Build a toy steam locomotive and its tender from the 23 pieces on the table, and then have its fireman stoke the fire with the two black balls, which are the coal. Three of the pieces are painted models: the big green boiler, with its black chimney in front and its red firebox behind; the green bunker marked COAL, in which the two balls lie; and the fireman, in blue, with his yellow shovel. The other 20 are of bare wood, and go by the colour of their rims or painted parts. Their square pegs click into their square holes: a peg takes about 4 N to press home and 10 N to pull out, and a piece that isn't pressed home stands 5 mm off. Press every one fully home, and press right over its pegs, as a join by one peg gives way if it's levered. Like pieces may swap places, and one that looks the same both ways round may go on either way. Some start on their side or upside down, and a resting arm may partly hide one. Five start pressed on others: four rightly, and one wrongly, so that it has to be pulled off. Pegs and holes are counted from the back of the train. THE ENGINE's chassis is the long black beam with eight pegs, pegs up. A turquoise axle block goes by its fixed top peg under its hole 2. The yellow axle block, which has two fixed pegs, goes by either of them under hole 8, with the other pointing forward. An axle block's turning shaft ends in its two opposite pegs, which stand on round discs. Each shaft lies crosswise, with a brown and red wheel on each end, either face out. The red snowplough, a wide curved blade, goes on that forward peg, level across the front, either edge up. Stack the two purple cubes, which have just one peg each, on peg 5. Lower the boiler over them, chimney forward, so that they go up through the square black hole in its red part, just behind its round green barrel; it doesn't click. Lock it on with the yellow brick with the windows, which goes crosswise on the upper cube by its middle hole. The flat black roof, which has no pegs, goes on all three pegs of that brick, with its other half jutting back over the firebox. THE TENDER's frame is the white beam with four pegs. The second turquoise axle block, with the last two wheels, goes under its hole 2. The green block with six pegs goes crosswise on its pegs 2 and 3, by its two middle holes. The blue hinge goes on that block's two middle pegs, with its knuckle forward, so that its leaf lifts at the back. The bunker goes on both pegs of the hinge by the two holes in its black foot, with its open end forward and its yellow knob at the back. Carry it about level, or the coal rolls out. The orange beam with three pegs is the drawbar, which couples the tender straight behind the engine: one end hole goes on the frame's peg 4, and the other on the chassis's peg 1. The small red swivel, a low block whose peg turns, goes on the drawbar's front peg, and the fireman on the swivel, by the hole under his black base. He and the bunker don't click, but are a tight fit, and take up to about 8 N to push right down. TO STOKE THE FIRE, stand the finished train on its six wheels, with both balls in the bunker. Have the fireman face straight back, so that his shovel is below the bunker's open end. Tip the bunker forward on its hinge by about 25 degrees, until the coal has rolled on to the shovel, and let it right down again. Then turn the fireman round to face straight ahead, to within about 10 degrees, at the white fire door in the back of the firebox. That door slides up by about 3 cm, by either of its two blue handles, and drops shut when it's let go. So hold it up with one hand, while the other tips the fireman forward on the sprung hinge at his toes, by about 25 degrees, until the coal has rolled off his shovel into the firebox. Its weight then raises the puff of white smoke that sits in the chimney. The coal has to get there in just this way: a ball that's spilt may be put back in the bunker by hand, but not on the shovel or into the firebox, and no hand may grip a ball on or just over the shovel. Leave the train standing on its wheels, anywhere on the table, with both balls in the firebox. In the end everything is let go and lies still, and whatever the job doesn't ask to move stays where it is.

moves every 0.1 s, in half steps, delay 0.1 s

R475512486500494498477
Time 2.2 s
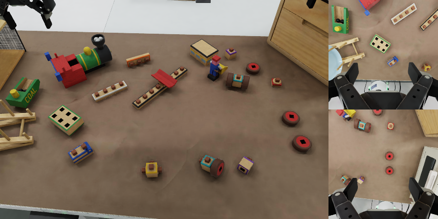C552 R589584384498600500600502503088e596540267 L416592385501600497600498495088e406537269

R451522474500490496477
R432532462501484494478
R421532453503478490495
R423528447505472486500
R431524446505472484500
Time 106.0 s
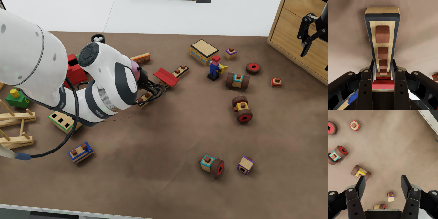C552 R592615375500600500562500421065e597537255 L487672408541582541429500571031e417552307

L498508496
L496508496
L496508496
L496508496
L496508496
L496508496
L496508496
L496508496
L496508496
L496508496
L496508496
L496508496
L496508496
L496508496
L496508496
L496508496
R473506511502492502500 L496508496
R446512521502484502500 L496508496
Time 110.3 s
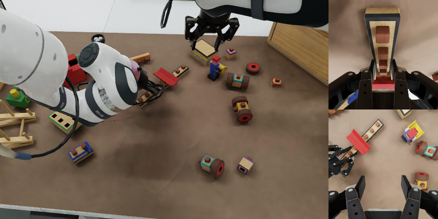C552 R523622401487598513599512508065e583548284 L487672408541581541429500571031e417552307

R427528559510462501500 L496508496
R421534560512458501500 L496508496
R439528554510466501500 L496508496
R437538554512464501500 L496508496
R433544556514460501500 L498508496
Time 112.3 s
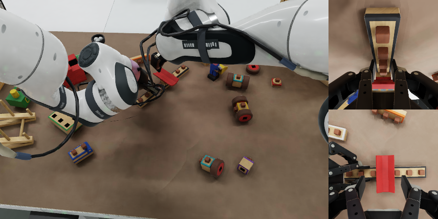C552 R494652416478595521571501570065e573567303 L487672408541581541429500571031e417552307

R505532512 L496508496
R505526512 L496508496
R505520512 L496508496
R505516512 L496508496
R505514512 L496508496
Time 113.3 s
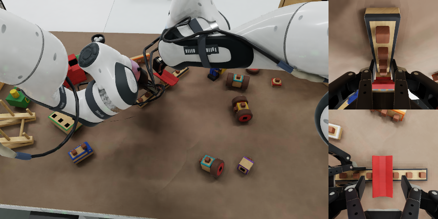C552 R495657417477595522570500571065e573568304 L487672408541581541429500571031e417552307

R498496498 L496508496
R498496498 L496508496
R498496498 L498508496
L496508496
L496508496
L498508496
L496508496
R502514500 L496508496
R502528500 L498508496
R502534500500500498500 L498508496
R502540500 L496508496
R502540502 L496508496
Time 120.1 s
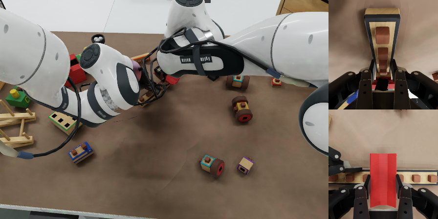C552 R495667418481596520568498573044e571574307 L488672409541581543428500570031e417553308

R499464490508504519490 L495528490
R499464490496504520490 L495528490
R499466490489502511490 L495528488
R495466492484500503490 L495528490
R489466493489500491490 L491528491
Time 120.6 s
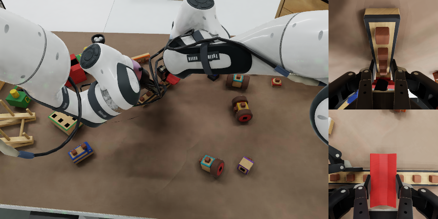C552 R496667418474595519569504572044e574572308 L489672409542580543429499571031e417553308

R484466495493500485490 L485528493
R480466496504500482490 L483528494
R480468496514502481490 L484528495
R482468496519502490490 L483528494
R485466493520504502490 L483528494
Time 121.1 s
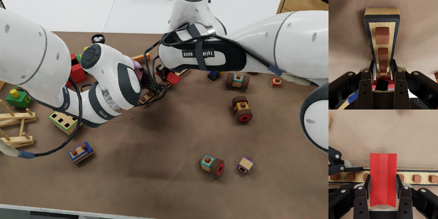C552 R496667418481597516568501573044e572575308 L489672409542580542429500571031e417553309

R487466493513504509490 L485528493
R491466491507504509490 L489528491
R493466491505504508490 L491528489
R493466491505504506490 L491528489
R491466491507504505490 L491528489
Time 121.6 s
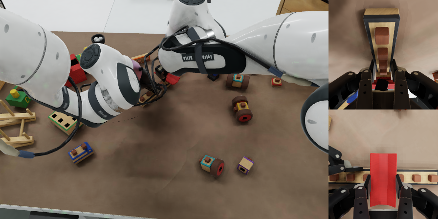C552 R495667418480596518568500573044e572574308 L488672409542580543429499570031e417553309

R491466491507504505490 L491528489
R491466491505504506490 L491528489
R491468491504504504490 L491528489
R493476491 L491528489
R499508488 L493528489
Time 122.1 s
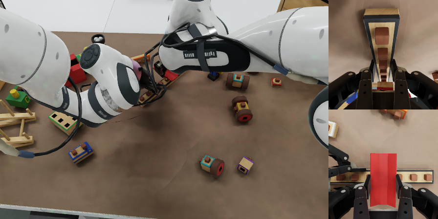C552 R494660418477595522569500573044e573571306 L488672410541580543429499570031e417553309

R510538495 L493528489
R512546503 L493528489
R509536511 L493528489
R503520516 L493528489
R497506514 L493528489
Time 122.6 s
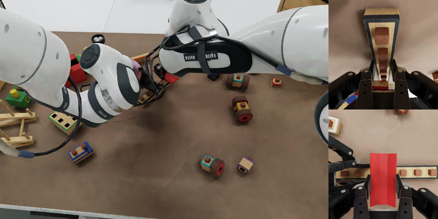C552 R495662416478595521570501572044e573569305 L488672410541580543429499570031e417553309

R495496513 L493528489
R493492511 L493528489
R493492509 L493528489
R494496505 L493528489
L493528489
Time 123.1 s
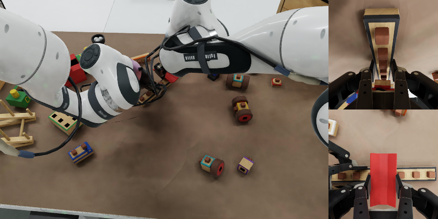C552 R494662417477595522570500572044e573570305 L488672410541580543429499570031e417553309

R500504500 L493528489
R504504498 L493528489
R506502497 L493528489
R506500497 L493528489
R506498499 L493528489
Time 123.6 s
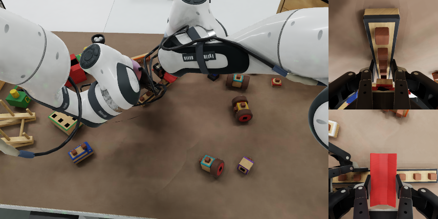C552 R494662417477595521570501572044e573571306 L488672410541580543429499570031e417553309

R504498500 L493528489
L493528489
L493528489
L493528489
L495514494498500500490
L500500500500500500490
L500500500500500500514
L500500500500500500514
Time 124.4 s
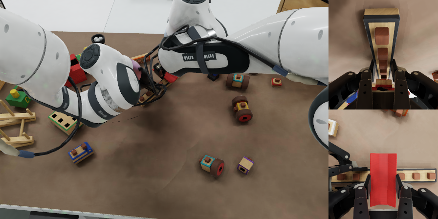C552 R494662417478595521569500572044e573571306 L488672410542580543429499570031e417554309

L500500500500500500514
L500496500500500500508
L503482506
L500500500500500500500
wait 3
R506466495498504500490 L489480489
R511432493498506500490 L480460478
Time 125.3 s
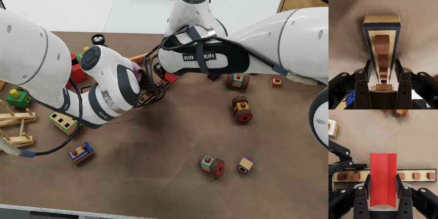C552 R494662417478595521569500572044e573570305 L488674409541581542429500570045e417554310

R534422479498518500490 L471444471
R555424465496530500490 L466428461
R562446456494532501490 L470422459
R575470443494532501490 L480398460
R582484434494530501490 L487382463500506504500
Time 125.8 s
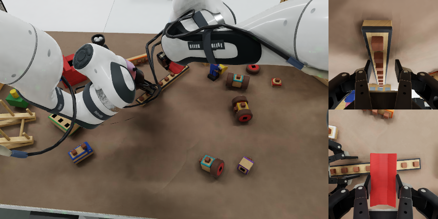C552 R500650416482595524576499565044e575564300 L484670408541580543428500570045e415551306

R588490430494530503490 L491370467500506504500
R590490427496530504490 L485368467499512512500
R590488425499530506490 L483374463500516518500
R588490426499528506490 L478382462500520522500
R585492424499528506490 L472392460500520524500
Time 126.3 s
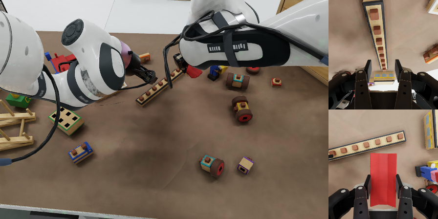C552 R516648408488596524586498552044e580554291 L483654407541582540435495576045e415544294

R586492426501526508490 L470400459500522524500
R582494428501526508490 L468406461500522524500
R584496428501526508490 L466410463500522524500
R584496428503528508490 L462414463500526524500
R580496428503528508490 L461420465500526526500
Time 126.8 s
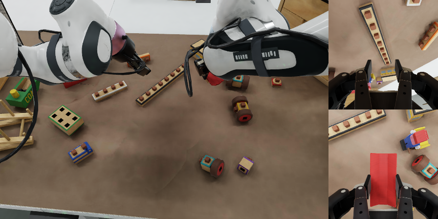C552 R533647398492597524592498539044e586546279 L479641404536586535449487585045e414540283

R580498428503530508490 L454424464500528526500
R580500430503530508490 L451428464500528526500
R578500433505530508490 L447432465500528524500
R578504435505538508490 L436434462501534528500
R578508435507546507490 L428432456501538530500
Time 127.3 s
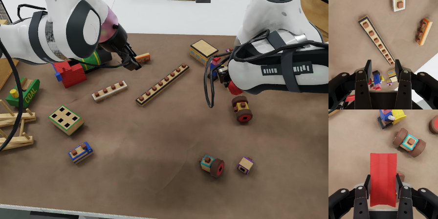C552 R549647389496597525597498524044e590541268 L473633402531590529468481593045e413539277

R554528451507536505490 L419434453499542532500
R531546467506522503490 L413436450499544532500
R512540481506510503490 L409440448497544532500
R501528492506506503490 L409446446497546532500
R500514500506504503490 L407450446497546530500
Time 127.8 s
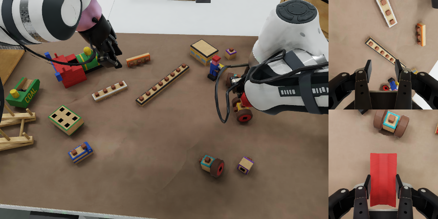C552 R557652381499597526600499508044e592539262 L460628397524595521498479598045e411538272

R498506504506504501490 L406452444497546528500
R498504504504504502490 L404454445495546529500
R498502504504504502490 L402454443495546529500
R498504504 L404454445492546527500
L404452445492546527500
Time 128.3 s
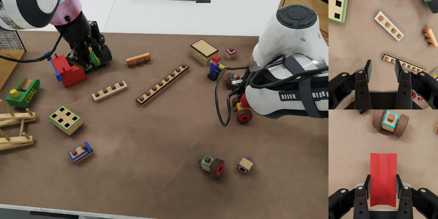C552 R557653381498596528600500507044e592539262 L445625391515598512532484594045e410537268

L409452446492544525500
L417450449492540523500
L433452454494532519500
L442452457494524517500
L450454460495516514500
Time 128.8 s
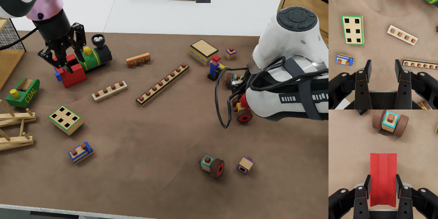C552 R557653381498596528600500506044e592539262 L432622386507600504557493582045e409537266

L454454464497512512500
L459456466497508510500
L461456465499506510500
L463456467499506510500
L465456467499506510500
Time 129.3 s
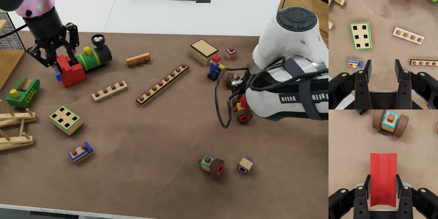C552 R557653381498596528600500506044e592539262 L428620384504600501565496576045e408537265

L465456465499504510500
L469460467499502510500
L473462470499500510500
L477464472499498510500
L481466474501498508500
